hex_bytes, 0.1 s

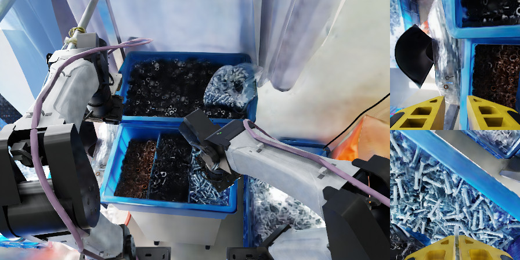R 57 638 293, 5 96 26, 52 20 -83, 3. L -224 565 407, -15 96 22, 99 16 -5, 19. Camera 710, 0 83 55, 100 0 0

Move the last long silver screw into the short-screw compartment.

7EF81B82C800800800FFF800800800800800800CC9
